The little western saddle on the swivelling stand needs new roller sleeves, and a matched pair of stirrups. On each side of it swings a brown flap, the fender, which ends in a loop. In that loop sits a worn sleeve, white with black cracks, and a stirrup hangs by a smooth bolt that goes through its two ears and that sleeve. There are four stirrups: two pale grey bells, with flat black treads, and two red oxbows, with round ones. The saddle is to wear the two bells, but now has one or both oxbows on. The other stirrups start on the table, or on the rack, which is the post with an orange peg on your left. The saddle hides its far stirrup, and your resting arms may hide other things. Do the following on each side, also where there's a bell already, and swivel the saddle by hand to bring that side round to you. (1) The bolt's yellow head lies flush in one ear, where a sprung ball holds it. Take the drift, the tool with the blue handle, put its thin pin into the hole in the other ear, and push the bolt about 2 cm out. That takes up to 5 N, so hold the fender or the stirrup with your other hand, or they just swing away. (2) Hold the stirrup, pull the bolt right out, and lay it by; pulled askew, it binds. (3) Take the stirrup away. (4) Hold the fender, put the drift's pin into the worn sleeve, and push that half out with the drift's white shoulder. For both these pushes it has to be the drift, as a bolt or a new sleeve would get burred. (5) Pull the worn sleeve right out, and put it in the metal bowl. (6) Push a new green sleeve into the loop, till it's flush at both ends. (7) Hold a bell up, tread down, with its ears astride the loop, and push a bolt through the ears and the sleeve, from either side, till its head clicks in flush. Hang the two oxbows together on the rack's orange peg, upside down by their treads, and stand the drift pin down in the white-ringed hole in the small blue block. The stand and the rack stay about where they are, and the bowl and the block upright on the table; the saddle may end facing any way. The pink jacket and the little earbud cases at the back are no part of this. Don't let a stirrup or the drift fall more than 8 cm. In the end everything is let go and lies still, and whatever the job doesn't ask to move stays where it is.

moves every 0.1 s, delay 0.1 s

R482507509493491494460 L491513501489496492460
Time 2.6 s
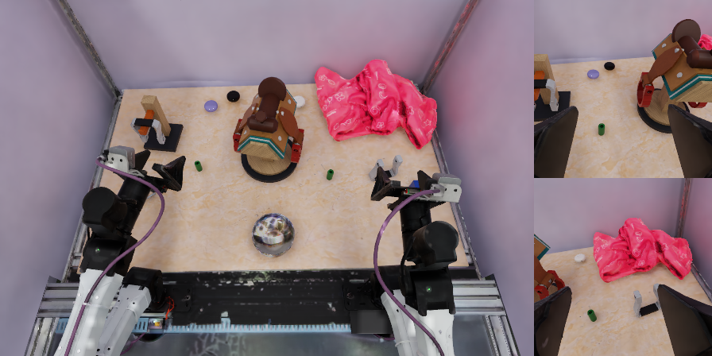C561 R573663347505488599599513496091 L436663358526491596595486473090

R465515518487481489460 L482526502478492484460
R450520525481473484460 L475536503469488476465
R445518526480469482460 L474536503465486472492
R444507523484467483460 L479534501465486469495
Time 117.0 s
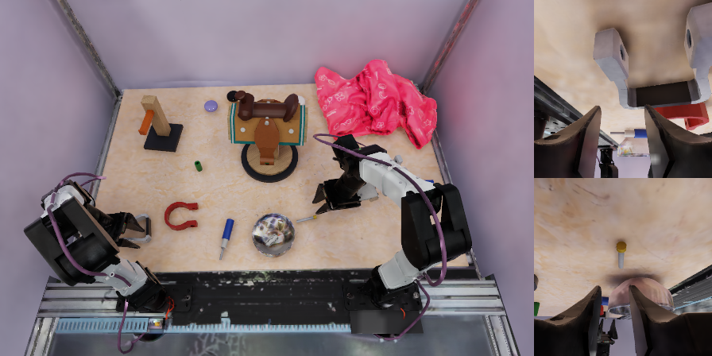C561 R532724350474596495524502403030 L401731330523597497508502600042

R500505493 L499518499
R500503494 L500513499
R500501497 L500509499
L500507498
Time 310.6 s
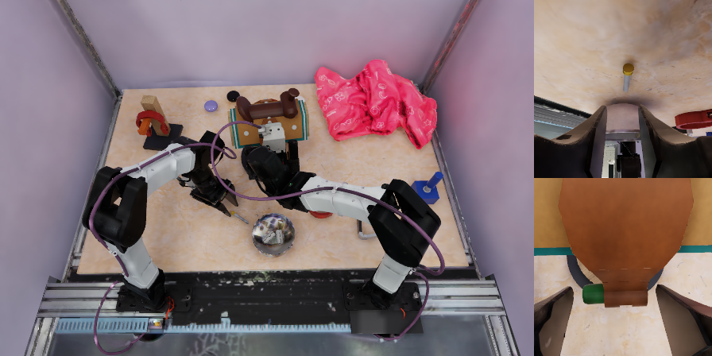C561 R498704382490544589599497513087 L468725351521597486552501585030

R496505502501499499460
R499504501500499500460
R502501500500500501460
R503500500500500501478
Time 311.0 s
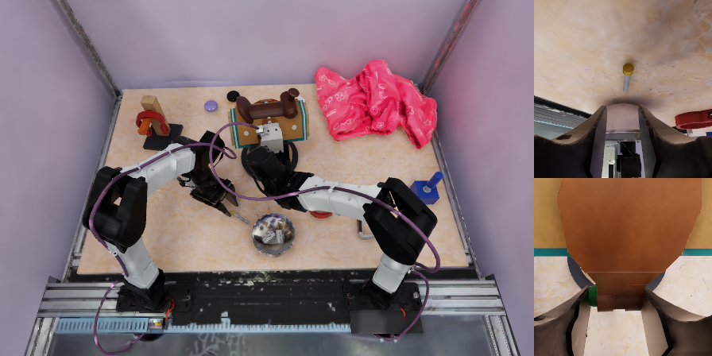C561 R497705382489544589599496514045 L468725351521597486552501585030

R505500500500500501483
R506500500500500501485
R507500500500500502485
R509500500500500502485
R510500500
R511499500
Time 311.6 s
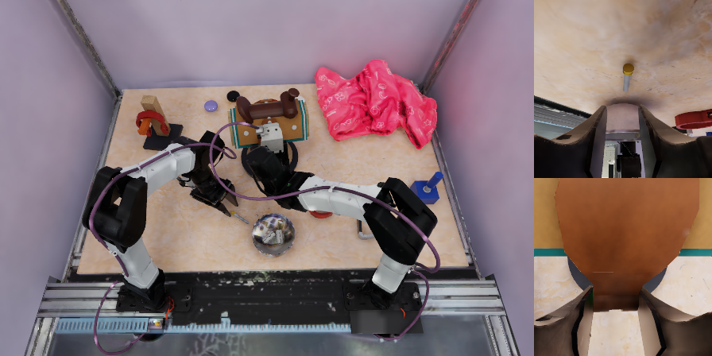C561 R497705382489544589599496514043 L468725351521597486552501585030

R511500500
R511500500
R511499500
R511499500
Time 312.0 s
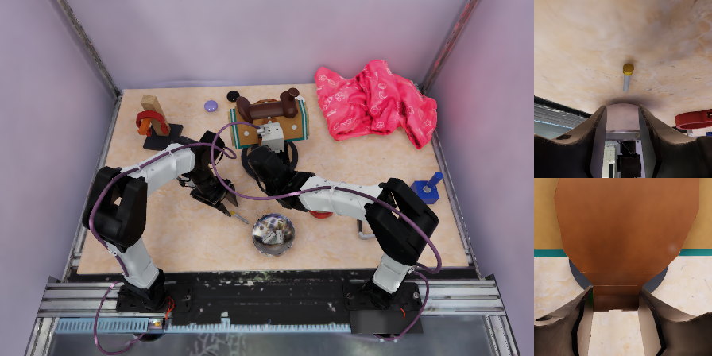C561 R497705382488544589599497515043 L468725351521597486552501585030

R511500500
R510500500
R508499499
R505499499
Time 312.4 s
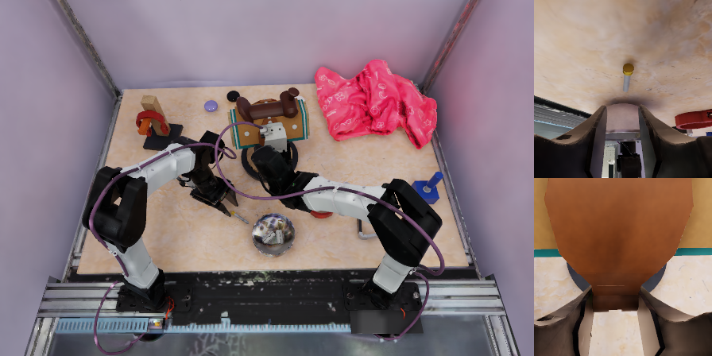C561 R499705383487544589599497516041 L468725351521597486552501585030

R503499499
R501499498
R501499498
R501499498
R501499499
R501499499
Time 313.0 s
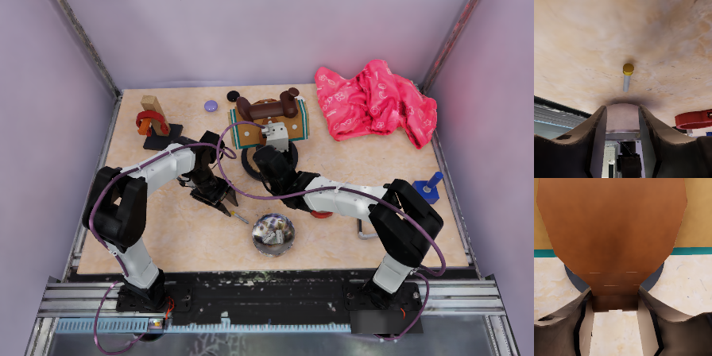C561 R500705383487544589599497515040 L468725351521597486552501585030

hold
hold
hold
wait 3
R501499499501500500524
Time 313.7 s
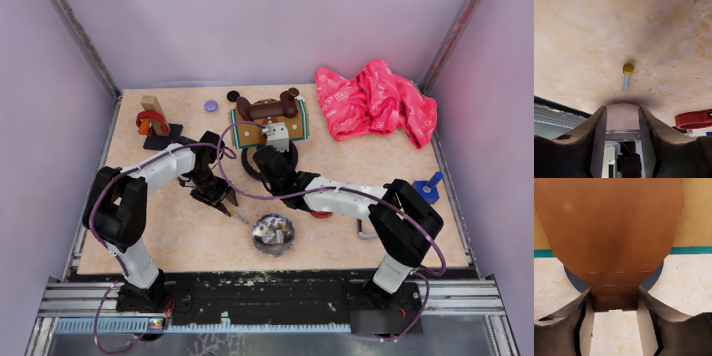C561 R500705383488544589599498515040 L468725351521597486552501585030

R501498498501500500524
R499498498500499500521
R495503497499497500500
R492508496497496499500
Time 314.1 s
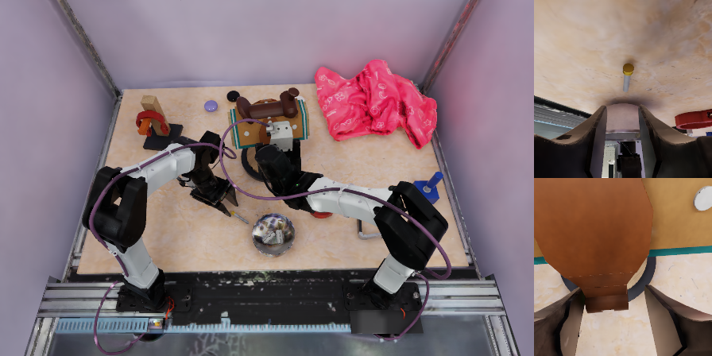C561 R503702383492541591600499510063 L468725351521597486552501585030

R491510495497495498500
R493504481497494498500
R494498467497494498500
R498494455495494498500
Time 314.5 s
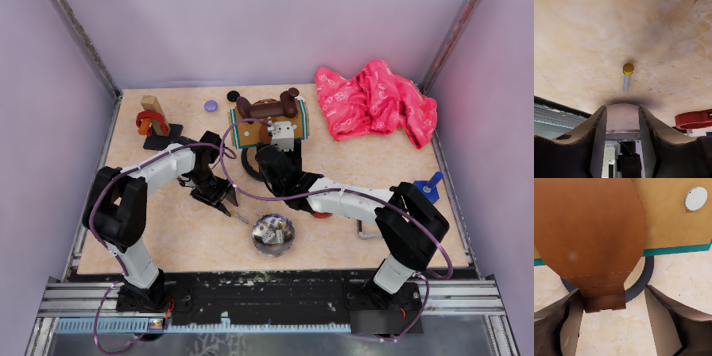C561 R503701380492540591600499509063 L468725351521597486552501585030

R501492451493496498500
R524511455482505497500
R545531457471512496500
R560545460461519498500
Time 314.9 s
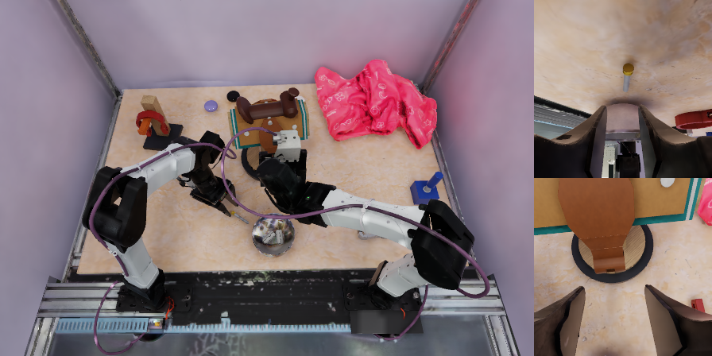C561 R506694368492542590600504507063 L468725351521597486552501585030

R565544460457523501500
R562539460456526508479
R557537456456527513479
R551535454457528517484
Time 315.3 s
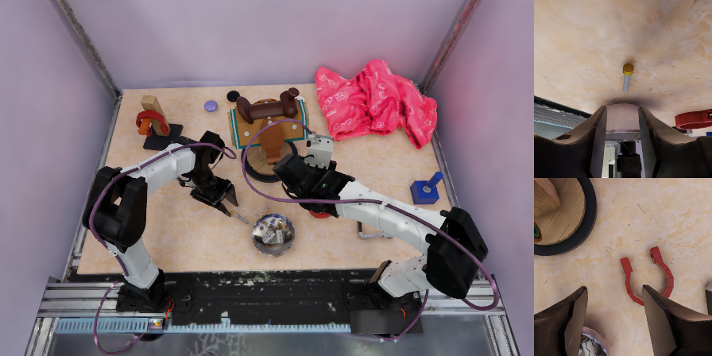C561 R527703361512568572598505479050 L468725351521597486552501585030

R546532453459528520500
R541531453460529523500
R538531451461529525500
R535533450462529527500
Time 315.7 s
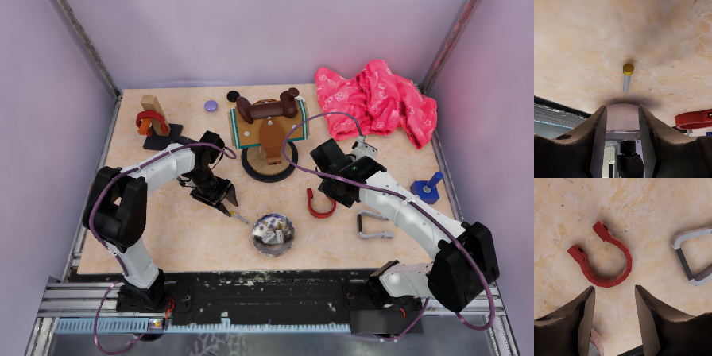C561 R548710353518589541578512439042 L468725351521597486552501585030

R530531450464528529500
R525527452468528532500
R521523455471529534500
R518520458474529536500
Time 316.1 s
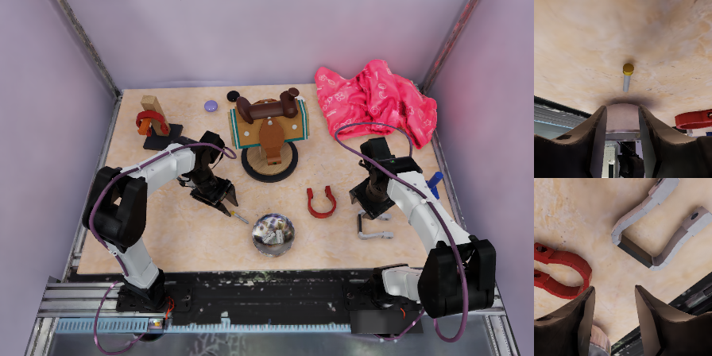C561 R563717345510598517550510414042 L468725351521597486552501585030

R516518461477528537500
R501512470482516530500
R486507479487504524500
R475501488493495519500
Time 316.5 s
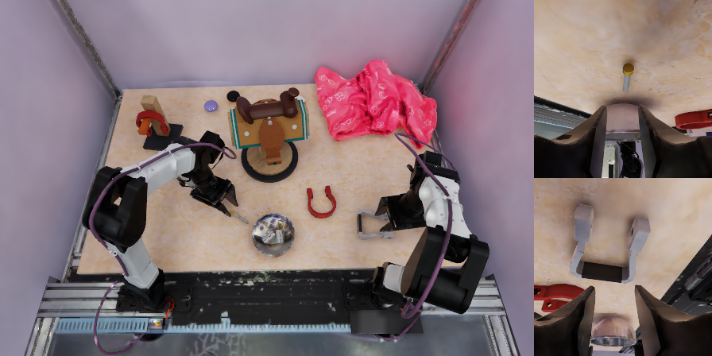C561 R576722337490600501515503401042 L468725351521597486552501585030

R476499490495494516500
R478500490494495514500
R480500490494495513500
R482500491494496512500
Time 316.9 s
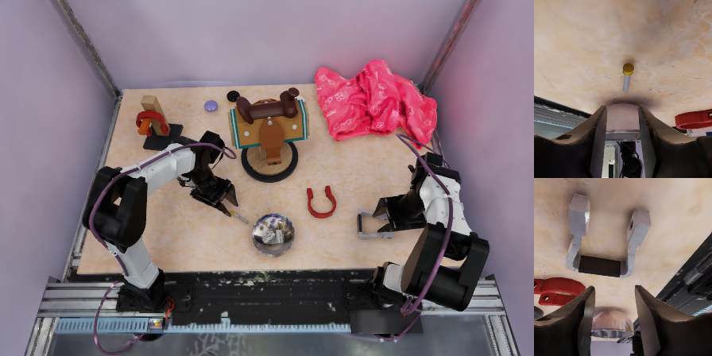C561 R573722336485599499517502402042 L468725351521597486552501585030

R486499494496497509500
R490498497499499506500
R494498500500500504500
R497499501
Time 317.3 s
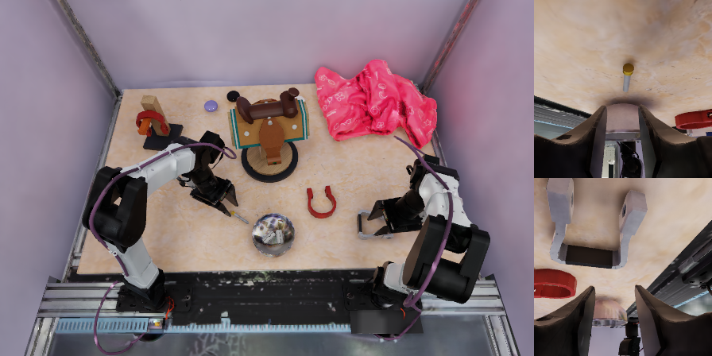C561 R570722334477597495520500402042 L468725351521597486552501585030

hold
hold
hold
R502500501
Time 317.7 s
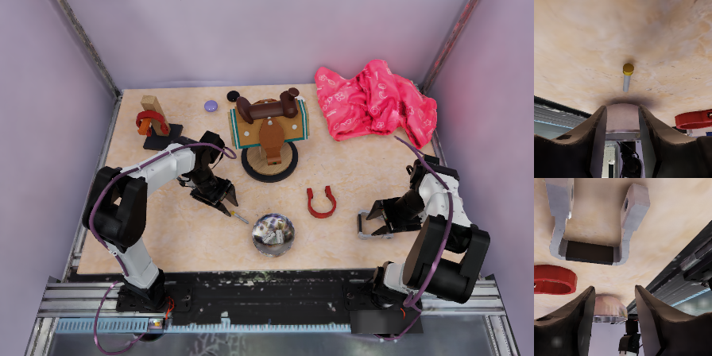C561 R569722334476597495520500402042 L468725351520597486552502585030

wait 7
R503509495 L501506503500502500500
R505519490501499499500 L502512506500505500500
R504519490 L502511506501505500500
R505513495 L502506506502504500500
R506505503504499498500 L502499506503503499500
R505503505504500498500 L502496505503502499500
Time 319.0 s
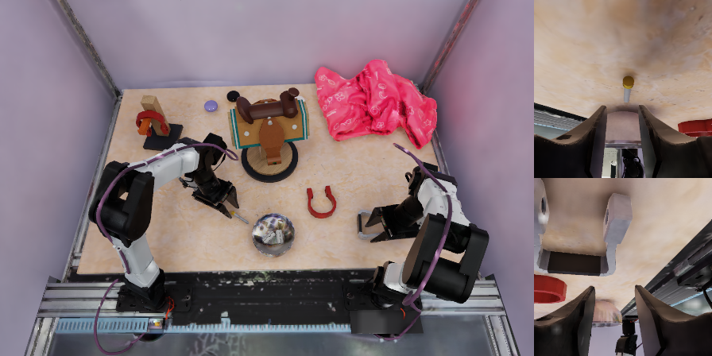C561 R569726331475597493520498402042 L468729351519597483553504584030

R505507503503500498500 L502505505503502499500
R504511502502500498500 L501514504503502499500
R503515501 L501522504502502499500
R503517501 L499529500
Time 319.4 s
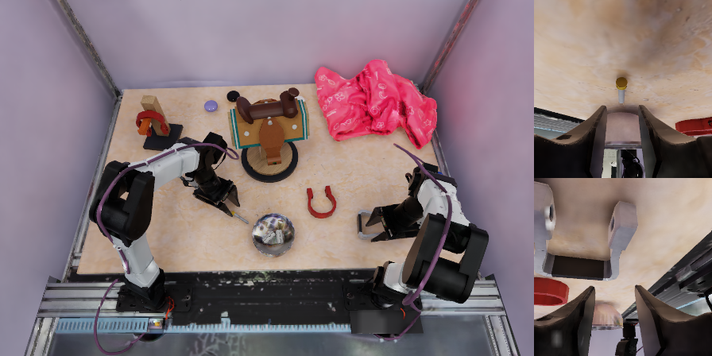C561 R570728331476597494520499402042 L469730353520597486554501584030

R503518502 L498524496
R503518502 L498515496
R503518503 L498507497
R503518503 L498504497
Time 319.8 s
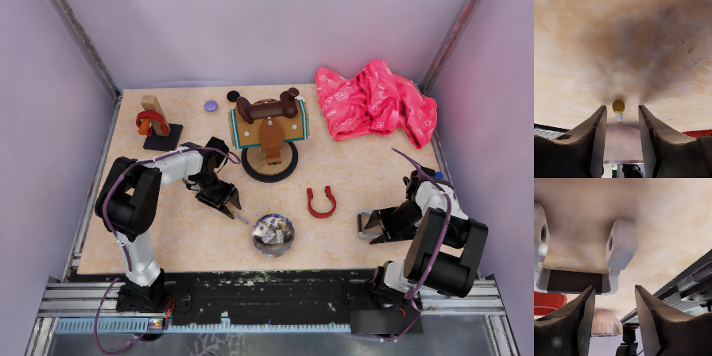C561 R570733331476597494520499402042 L469735354521597486554501584030

R503513502 L497504495
R503508502 L497504494
R503504502 L497503495
R502503501 L498502496
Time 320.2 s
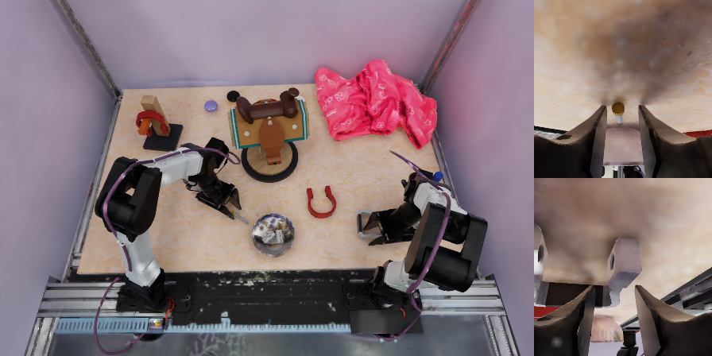C561 R570735332476597494521499402042 L469736353520597485555501584030

R502503500 L499501498
R501503500 L499501498
R501502499 L498501498
L498501498
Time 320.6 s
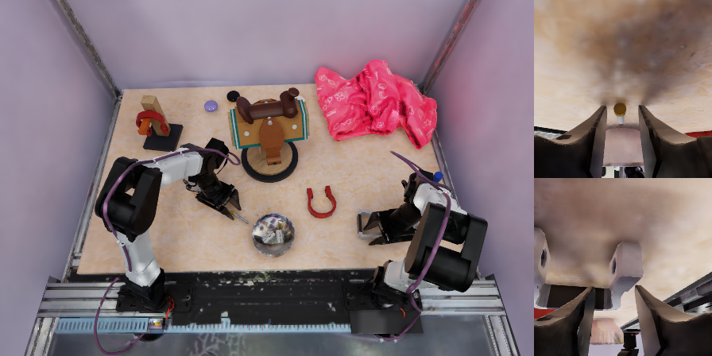C561 R570736332477597495520500402042 L469736353520597485555501583030

L499501498
L499501498
L499501498
R500500500500500500460 L499501498500500500470
R499500500500500500460 L499501498500500500470
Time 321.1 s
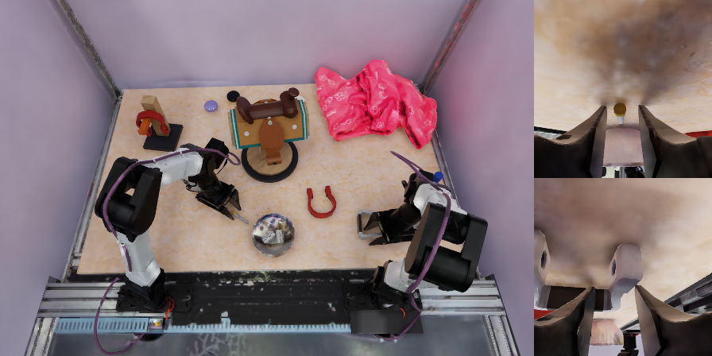C561 R571736332477597495521500402028 L469736353521597486556500583019

R499501500500500500471 L498502497499500501481
R499501500500500500492 L497502496498500502489
R499501500500500500492 L497502495498500502489
R499501500500500500492 L497502495498500502489
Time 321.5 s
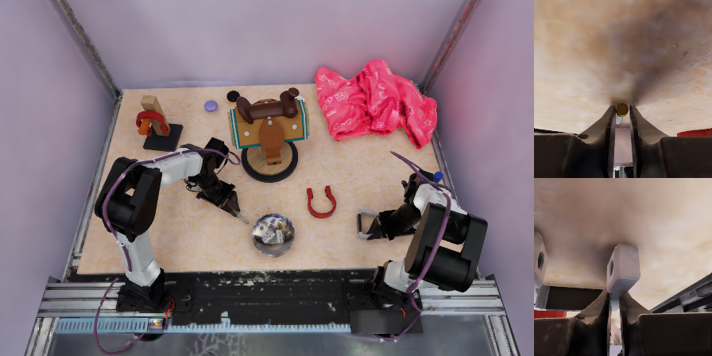C561 R571736332477597495521500402008 L469736354522597487556499583012

R499498500 L497499497
R499495500 L497497497
R500492500 L497494497
R500490500 L497491497
R499471500 L497472498502499501490
R499452500 L498454500506498501490
R497441505505492495492 L499450509522496499490
R494440509509484491492 L501452518536493498490
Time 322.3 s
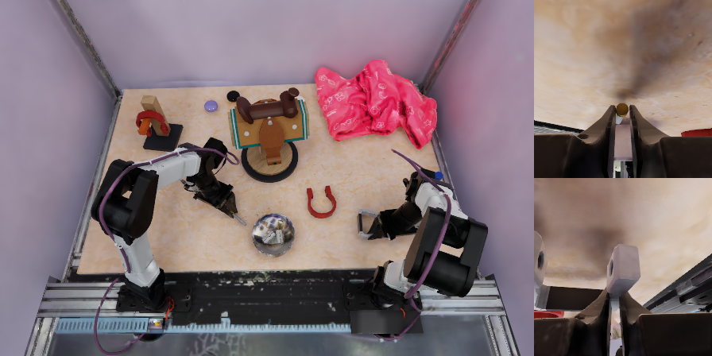C561 R571731332478597495521500402008 L467732352519597487556500583012

R486454506511473485492 L502463522545489496490
R482466505512467482492 L504472528548486494490
R483475508515464479492 L506473539551483489490
R487477514518465477492 L508468547553480485490
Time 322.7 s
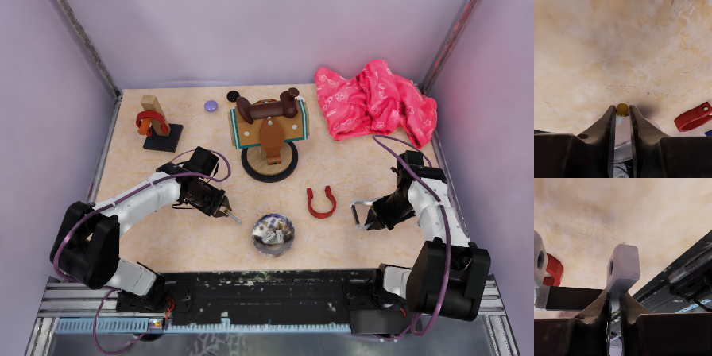C561 R566719334491600502547506412008 L464724349518596523552471581012

R489476521522465476492 L510459552554479481490
R488475527526466476492 L511450555555477477490
R486474532529466476492 L510441558554477472490
R484472536532467477492 L508434558554476468490
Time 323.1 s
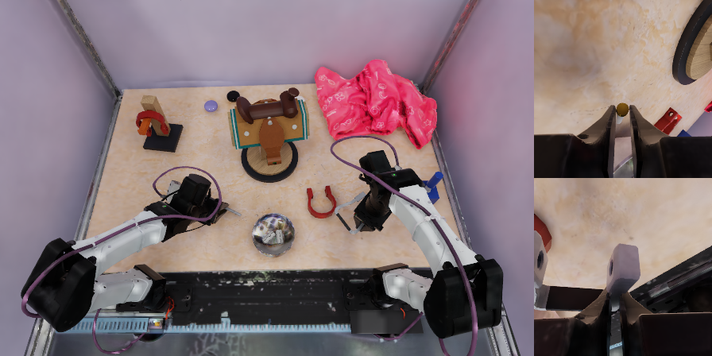C561 R559716335510598519582503442008 L462724355519573566534432565012

R480473538534468478492 L510425560550478467490
R478473539535469479492 L514416561547480467490
R474475541537470480492 L524422553537486472490
R472478541538471480492 L531432541528491477490
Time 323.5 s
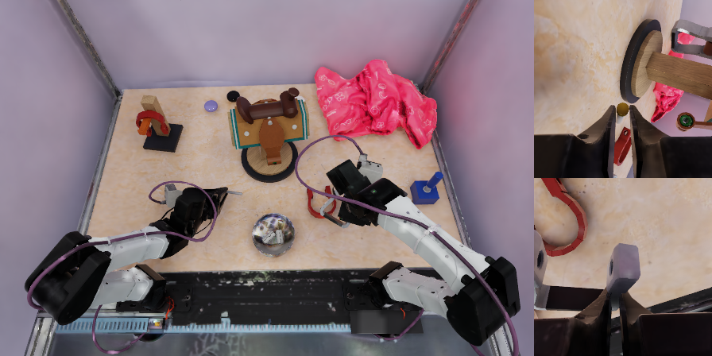C561 R550712341514586549597497477008 L463718367515545588512411543012

R465479545541473482492 L527442527521495482490
R457476549544474485492 L521446522517497485490
R446478555545477489492 L513450519515497486490
R437479560544479493492 L510457516513497488490
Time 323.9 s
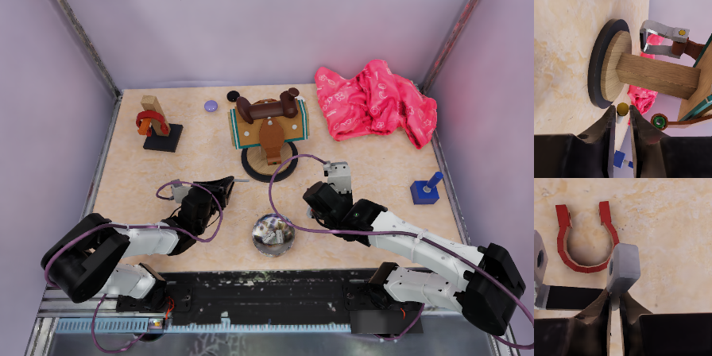C561 R540714349507564576598480508008 L467714370515536592506407536012

R431484561539484498492 L511459515512498489490
R427485560536488503492 L511461514511498489490
R432485554531492507492 L510466512509499490490
R438486546525495510492 L507476508507500493490
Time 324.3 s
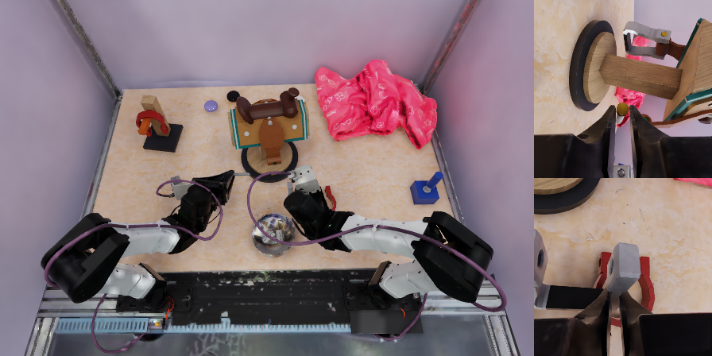C561 R524721362499546589592466519008 L468707373515529595499404529012

R451482537520498511492 L504488503504500496490
R458473532517500514492 L502495501
R466469524513500513492
R474469518511501512492 L500502499
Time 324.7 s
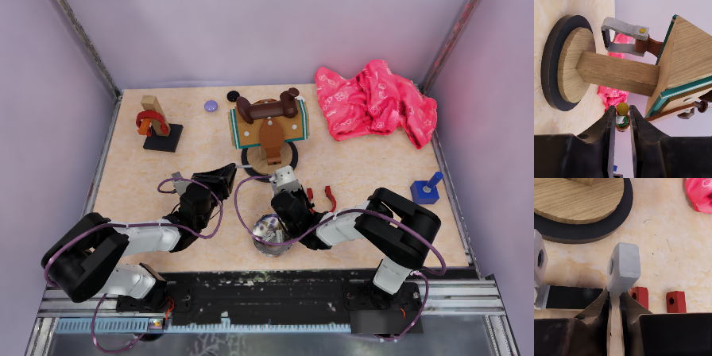C561 R516726368496538592592465519008 L469703374516524596495403525012

R480469514510501511492 L500502499
R482470512509501510492 L500502499
R483472512508501510492 L500502500
R484473511508501509492 L500502500
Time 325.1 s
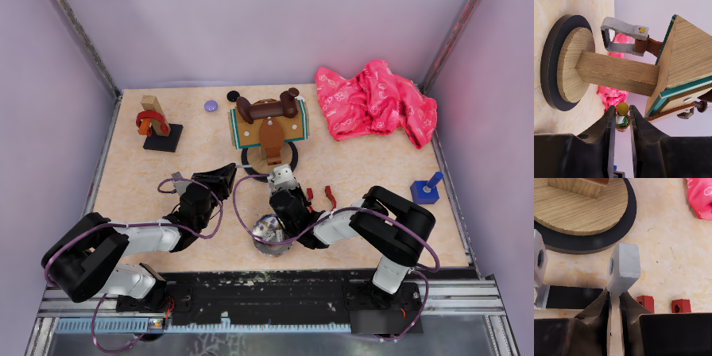C561 R515725370495536593592466518008 L469703374516524596495403525012

R486476509507501508492 L500502500
R491483506505501506492 L500502499
R496491502502500503492 L500502499
R499496500 L500502500
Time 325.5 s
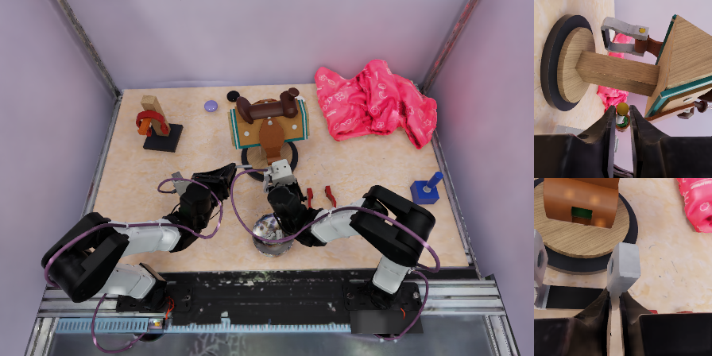C561 R511719373493529595595472515008 L469703374516524596495403525012

L500502499
L500502499
L500502500
hold
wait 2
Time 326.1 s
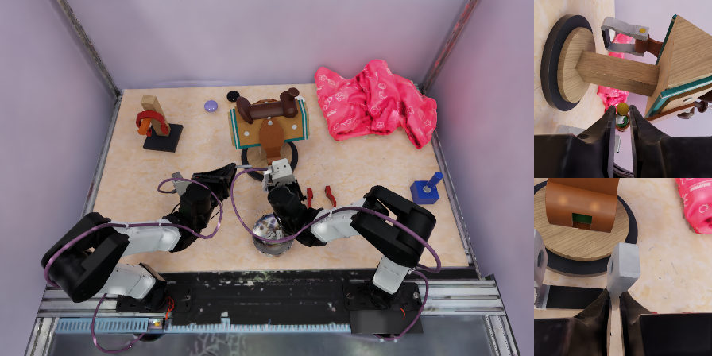C561 R511718373493529595595473515008 L469703374516524596495403525012

hold
R500503499
R500503499
hold
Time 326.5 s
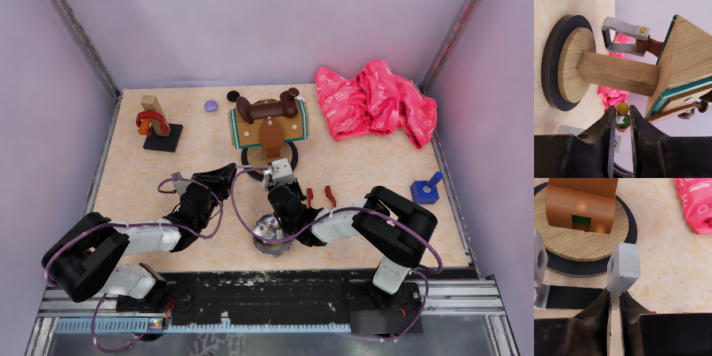C561 R511718372493529595595473515008 L469703374516524596496403525012

hold
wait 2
R499499505501499500492 L501500500500503499490
R498498510501498499492 L502501501500505499490
R498498510 L503501502500507498490
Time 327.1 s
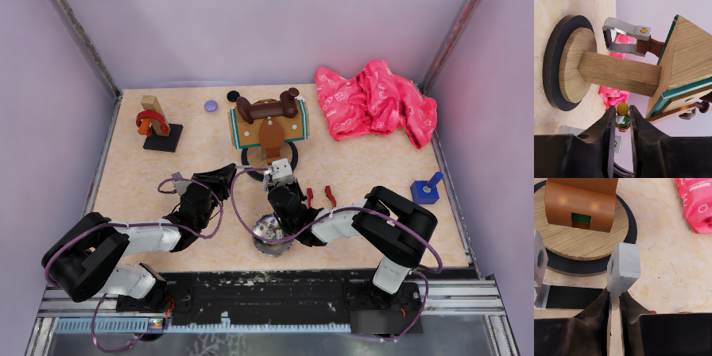C561 R511718372493529595595472516008 L470704374518525595496404526012

R497498509 L502501502501508497490
R500500507 L502498503502509496490
R502502506 L503495502503509495490
R502502506 L504495501503510495490
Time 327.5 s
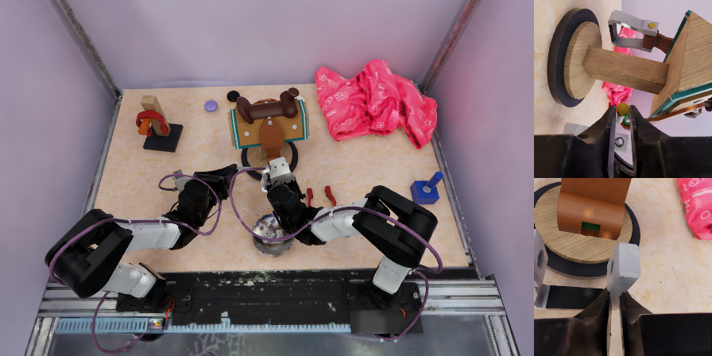C561 R510717373491529595594471518008 L470706375524527593496404529012

R502502506 L505495500504510496490
R502502505 L504495500504510496490
R500503503 L504495499504510496490
R499502501 L503494499504508496490
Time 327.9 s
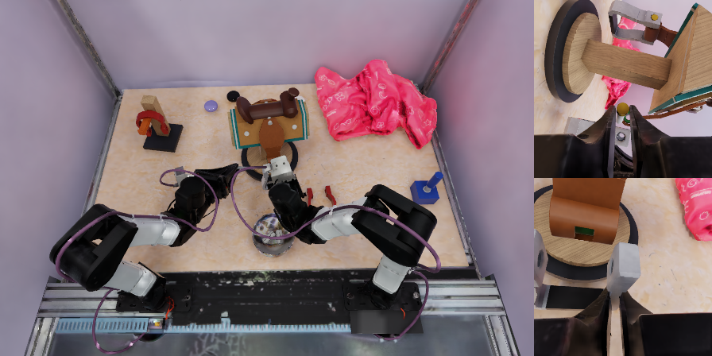C561 R510718375492529595594471517008 L471707376532526591496404529012

L502493498504506497490
L501493497504504497490
L500493498504502498490
L498494499503501498490
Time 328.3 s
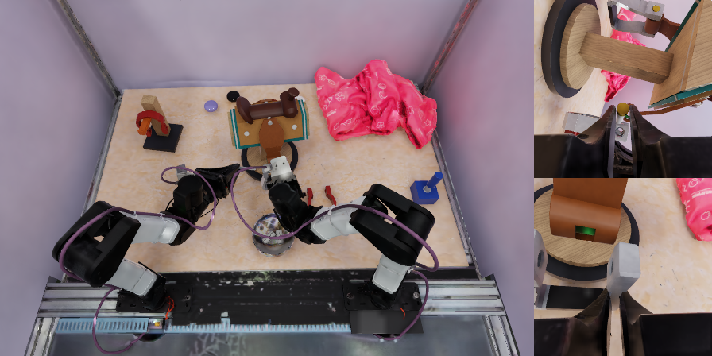C561 R510718375491529595594472517008 L472706376536525590495404528012

L497495499503501499490
L497497499
L497499498
L498500497
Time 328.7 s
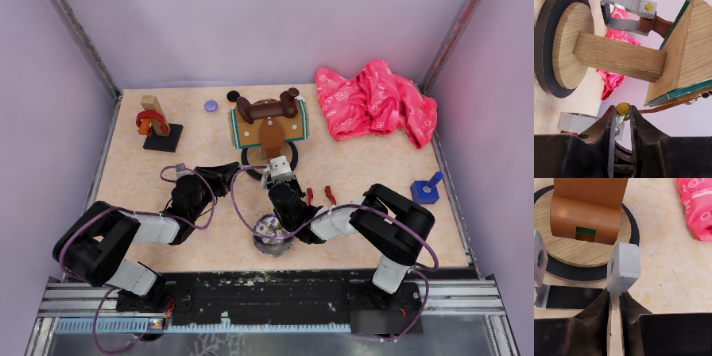C561 R510718375491528595594472517008 L472705376537522590495404526012

L499501498
hold
hold
hold
